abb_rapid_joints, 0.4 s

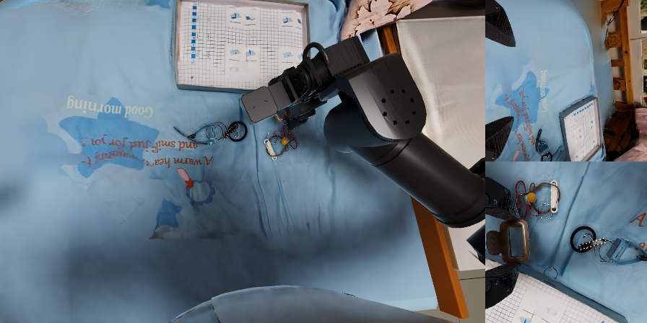R joints -23 -28 48 -109 63 28 87, 422 -109 115, 22 7 -97, 89 38 23, 57. L joints 32 7 60 -140 2 45 -78, 268 431 280, 75 -35 -57, -40 -92 4, 92. Camera 157 41 680, 24 -9 -97, -7 -99 8
T_ROB_R: MoveAbsJ [-22.8,-28.4,47.7,-109.1,62.9,27.6,87.4], vmax, fine, tool0;
T_ROB_R: g_MoveTo 56.6;
T_ROB_L: MoveAbsJ [32.4,7.0,59.5,-139.6,1.5,44.8,-77.9], vmax, fine, tool0;
T_ROB_L: g_MoveTo 92.4;

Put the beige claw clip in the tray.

T_ROB_R: MoveAbsJ [-33.5,-30.2,49.8,-97.0,54.6,12.7,82.5], vmax, fine, tool0;
T_ROB_R: g_MoveTo 39.1;
